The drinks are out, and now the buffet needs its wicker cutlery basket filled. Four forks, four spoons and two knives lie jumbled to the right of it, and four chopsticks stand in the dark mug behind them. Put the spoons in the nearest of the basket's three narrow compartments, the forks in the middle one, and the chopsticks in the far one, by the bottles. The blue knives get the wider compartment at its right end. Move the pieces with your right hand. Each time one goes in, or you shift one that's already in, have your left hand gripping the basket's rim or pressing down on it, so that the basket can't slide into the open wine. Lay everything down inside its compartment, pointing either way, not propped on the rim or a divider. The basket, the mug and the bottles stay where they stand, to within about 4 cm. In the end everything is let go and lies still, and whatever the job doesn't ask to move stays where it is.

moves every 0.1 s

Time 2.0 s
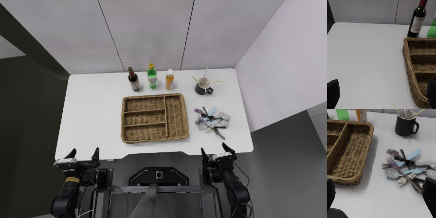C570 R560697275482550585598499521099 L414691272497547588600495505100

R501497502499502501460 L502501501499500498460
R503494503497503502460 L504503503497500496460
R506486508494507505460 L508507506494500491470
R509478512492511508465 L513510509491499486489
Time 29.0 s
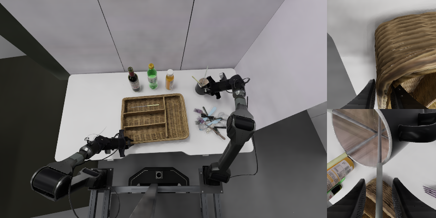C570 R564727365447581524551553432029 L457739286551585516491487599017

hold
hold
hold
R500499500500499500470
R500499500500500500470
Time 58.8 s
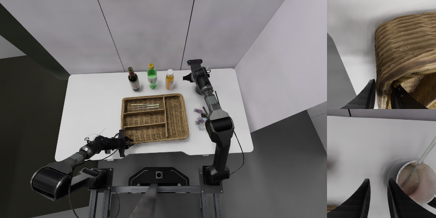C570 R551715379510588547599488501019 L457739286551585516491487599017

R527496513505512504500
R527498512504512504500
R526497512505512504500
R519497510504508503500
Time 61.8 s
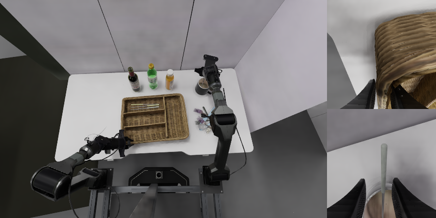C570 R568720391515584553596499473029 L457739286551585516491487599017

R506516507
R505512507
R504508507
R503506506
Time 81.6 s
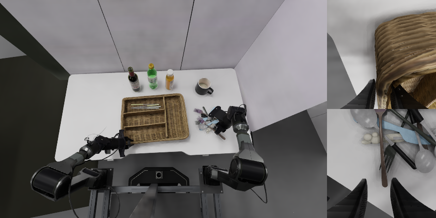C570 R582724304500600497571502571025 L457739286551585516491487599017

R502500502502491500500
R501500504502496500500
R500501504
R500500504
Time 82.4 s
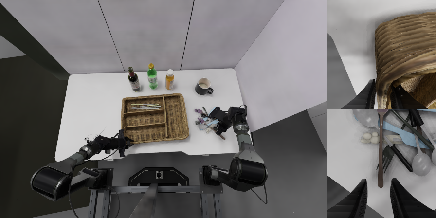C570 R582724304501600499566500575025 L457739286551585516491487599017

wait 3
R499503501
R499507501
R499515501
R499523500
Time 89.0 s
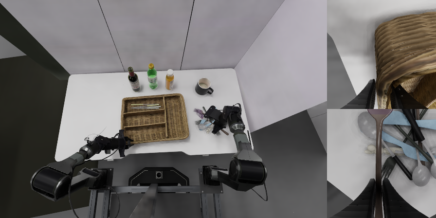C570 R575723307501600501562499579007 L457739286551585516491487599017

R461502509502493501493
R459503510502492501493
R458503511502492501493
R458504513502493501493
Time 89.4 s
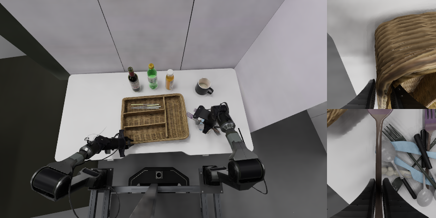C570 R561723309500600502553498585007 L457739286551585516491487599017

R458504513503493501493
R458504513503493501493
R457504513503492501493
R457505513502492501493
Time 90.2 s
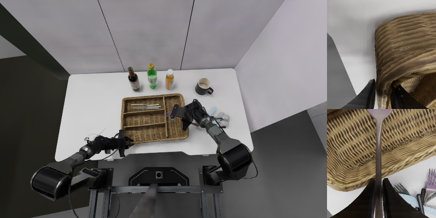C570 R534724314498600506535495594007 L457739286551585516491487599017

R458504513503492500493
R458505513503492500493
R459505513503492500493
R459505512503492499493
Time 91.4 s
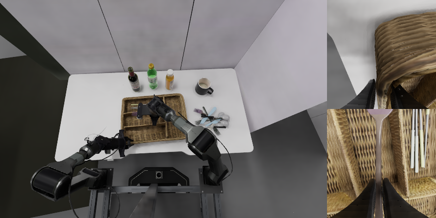C570 R489725324492599513506488599007 L457739286551585516491487599017

R468512510502492497493
R478522508501494497493
R486530506501495497493
R494536505501497497493
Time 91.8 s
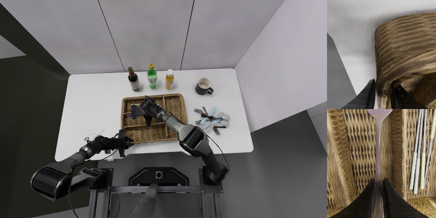C570 R480732325493599512497488599007 L457739286551585516491487599017

R497535506
R499532505
R501524503
R502522503
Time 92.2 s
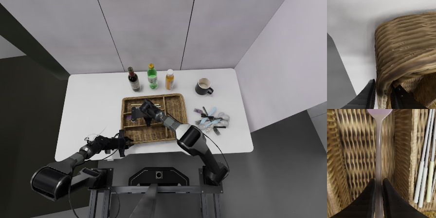C570 R479740326493599512496488599007 L457739286551585516491487599017

R502520503
R502520503
R503520502
R503518502
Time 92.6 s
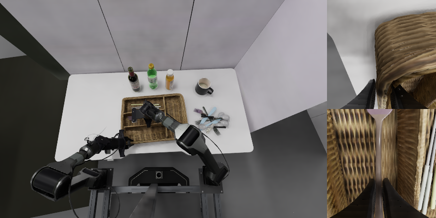C570 R479743326493599512496487599007 L457739286551585516491487599017

R503517502
R503517502
R503517502
R503514502
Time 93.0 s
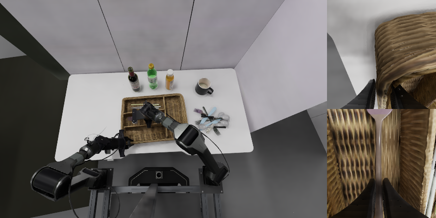C570 R479746326493599513495487599007 L457739286551585516491487599017

R503511502
R503508502
R503508502
R503506501
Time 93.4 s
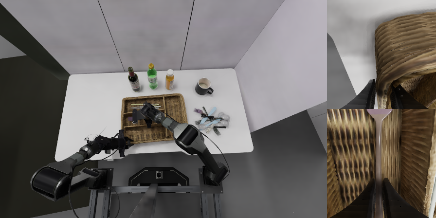C570 R479748326494599513495487599007 L457739286551585516491487599017

R502504501
hold
hold
hold
hold
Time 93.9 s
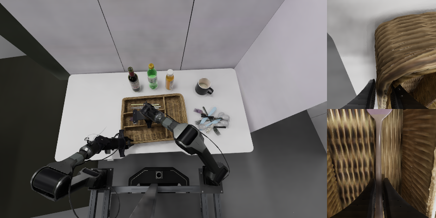C570 R480749326494599513495486599007 L457739286551585516491487599017

R500500500499500500514
R500500500499500500513
R500499500499500500509
hold
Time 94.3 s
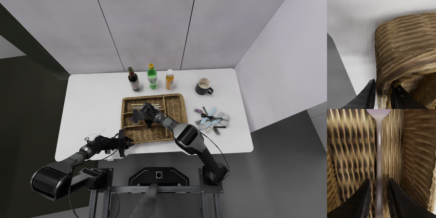C570 R480749326494599513495487599019 L457739286551585516491487599017

hold
hold
R499495500
R500491499
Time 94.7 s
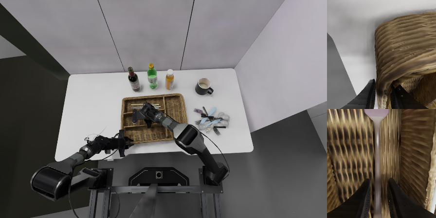C570 R479749327494599513495486599019 L457739286551585516491487599017

R500481499
R500472499
R500461499
R500454499501500502500
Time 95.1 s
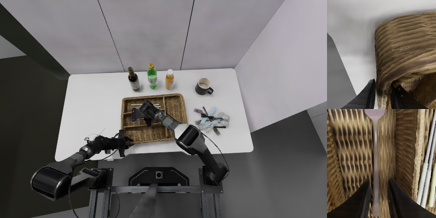C570 R480741327495599513496487599019 L457739286551585516491487599017

R505456499
R510461499
R520471499
R529480500500501502500
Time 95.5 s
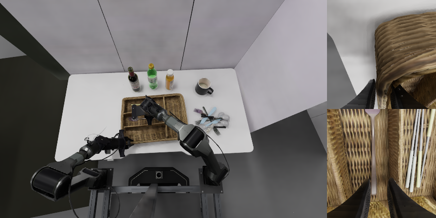C570 R483730327494599513495486599019 L457739286551585516491487599017

R538488500499502501500
R542495500498502501500
R542496501498501502500
R542496501498501503500
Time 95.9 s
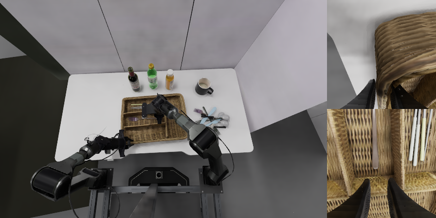C570 R495728327495599511497489599019 L457739286551585516491487599017

R541496501
R541496501499501502500
R541497500
R542497500499501502500
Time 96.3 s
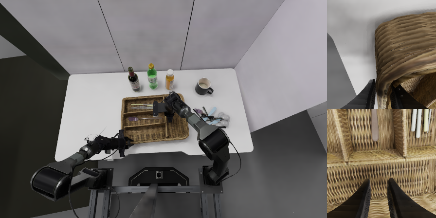C570 R511727327493599508499492600019 L457739286551585516491487599017

R542497500
R541497500499501502500
R541497500498501502500
R541497500
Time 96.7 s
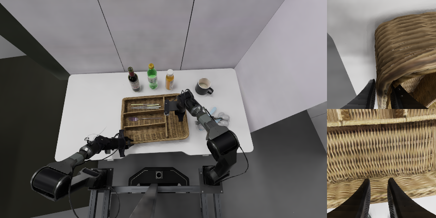C570 R525726328492599506501494600019 L457739286551585516491487599017

R542497499498501502500
R542498497
R543498497498501501500
R542498497498501501500
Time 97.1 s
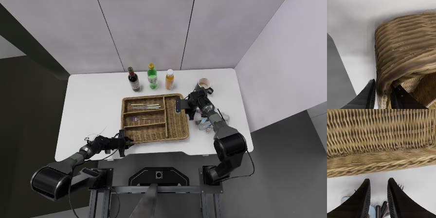C570 R539725330490599505503495600019 L457739286551585516491487599017

R542498496497501501500
R542498495497501501500
R539499494497501501500
R534499494497500501500
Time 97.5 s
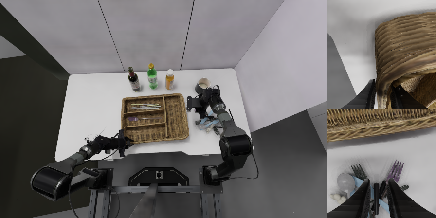C570 R553725331490599503504497600019 L457739286551585516491487599017

R528499494497500501500
R517499494
R513498495
R512498496
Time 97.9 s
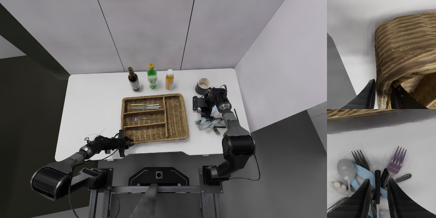C570 R559725330489599501504499600019 L457739286551585516491487599017

R512498497
R511498497499500501500
R509498497
R509498497
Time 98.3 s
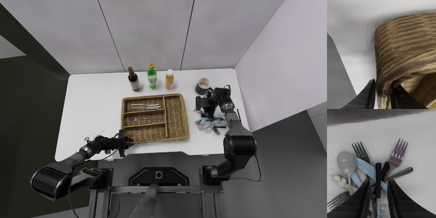C570 R563725330489599500504500600019 L457739286551585516491487599017

R508497498499501501500
R508497499
R505497499
R502499498
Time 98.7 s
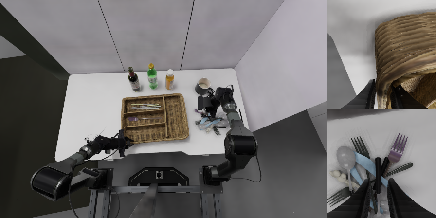C570 R565724330489599500505500600019 L457739286551585516491487599017

R501499498
hold
hold
hold
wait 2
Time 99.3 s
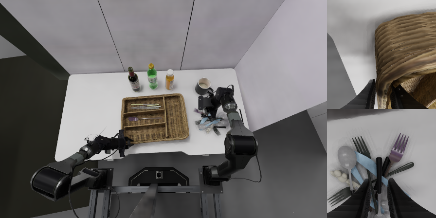C570 R566724329488599500505501600019 L457739286551585516491487599017

hold
hold
R500503500500500500510
R500506500500500500510
R500514500500500500505
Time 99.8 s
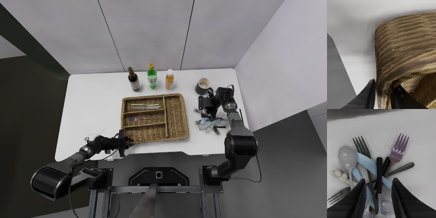C570 R566724329488599499505501600028 L457739286551585516491487599017

R500522500
R500532499
R500538499501500500500
R500539499
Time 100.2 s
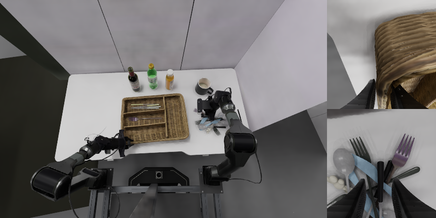C570 R566733329488599500505501600029 L457739286551585516491487599017

R500535500
R500529500
R500520500
R500517499
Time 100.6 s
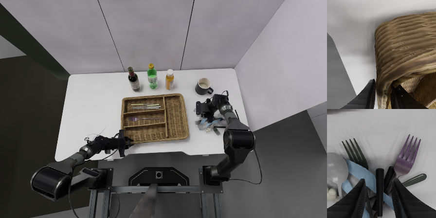C570 R566740329488599501505500600029 L457739286551585516491487599017

R500517499
R500517498
R500516498
R500515498
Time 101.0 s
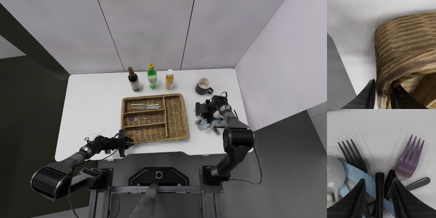C570 R565744329488599501505500600029 L457739286551585516491487599017

R500515498
R500515498
R500512498
R500509498
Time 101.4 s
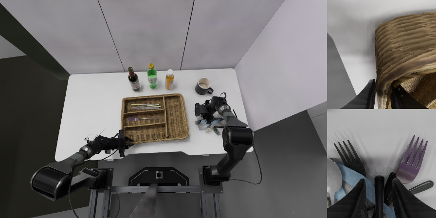C570 R565746329488599501505500600029 L457739286551585516491487599017

R500507498
R500507498
R500505498
R500503498
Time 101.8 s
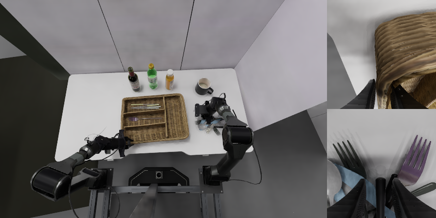C570 R565748328488599500505500600029 L457739286551585516491487599017

hold
hold
hold
hold
R500500500500500500471
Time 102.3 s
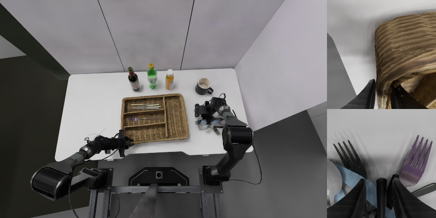C570 R565748328488599500505500600029 L457739286551585516491487599017

R500500500500500500471
R500500500500500500486
R500500500500500500490
R500500500500500500490
